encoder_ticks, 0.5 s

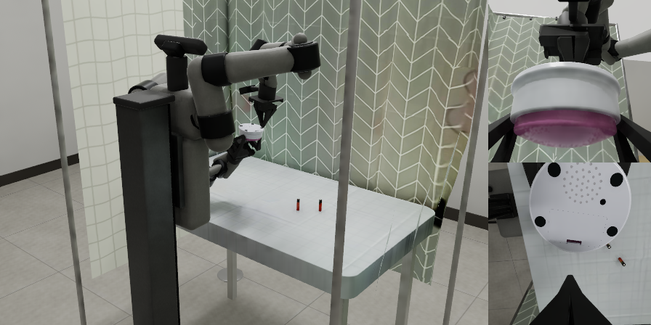R joints -96 54 -72 -131 50 68 -49, 304 -57 327, -1 14 -99, 99 -10 -3, 0. L joints -6 43 -54 -105 76 -49 -78, 318 2 271, -4 -64 77, -100 8 2, 79. Camera -1063 -1126 824, 72 60 -34, 64 -77 0
956,2664,1228,556,2617,2827,1492,0,1978,2541,1431,849,2909,1486,1155,79

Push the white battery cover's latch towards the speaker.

953,2626,1224,609,2806,2881,1665,0,1983,2540,1437,850,2906,1492,1156,67
